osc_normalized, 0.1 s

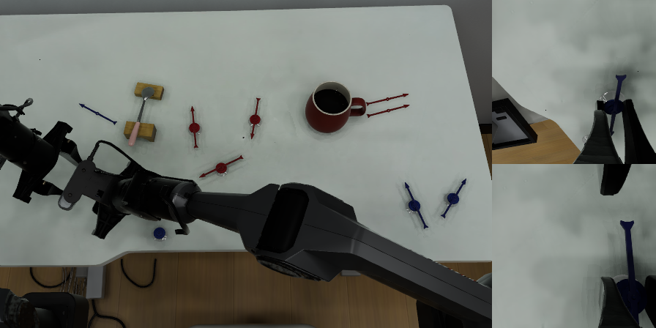R 237 272 38, 21 53 -82, 93 -38 0, 23. L 262 321 98, -12 -30 -95, 92 -39 1, 51. Camera -1 5 855, 35 0 -94, -2 -100 -1

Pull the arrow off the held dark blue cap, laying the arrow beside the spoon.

[0.000, 0.000, 0.000, 0.000, 0.000, 0.000, 0.77, 0.000, 0.000, 0.000, 0.000, 0.000, 0.000, -0.03]
